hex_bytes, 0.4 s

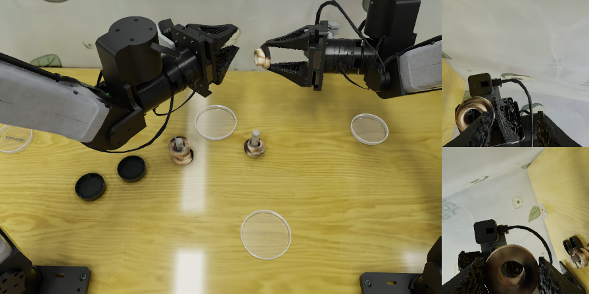R 88 409 451, -96 16 22, 7 93 -37, 40. L 14 369 443, 72 7 69, -6 -98 16, 37. Camera 564, 0 84 54, 100 0 0

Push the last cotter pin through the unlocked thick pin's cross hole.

6C088682E5159D53CFFFF98B65E5EBA4B8BBC76B85
